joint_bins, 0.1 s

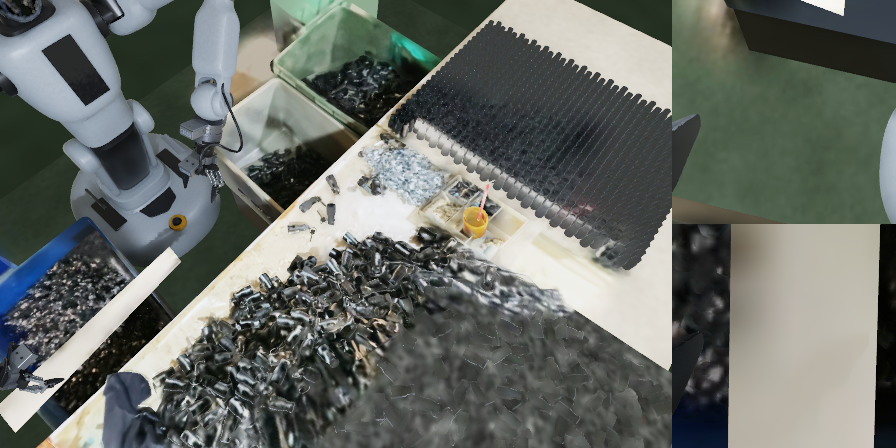R joints -153 -31 66 39 51 46 -65, 442 -560 -157, 3 41 -91, 100 7 6, 98. L joints 119 52 -65 -114 -85 13 16, 408 36 -22, 10 -55 -83, -98 -19 0, 98. Camera 1152 -195 1095, -30 34 -89, 75 66 0

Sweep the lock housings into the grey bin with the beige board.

127 128 130 128 127 128 128 255 128 128 128 128 128 128 128 255
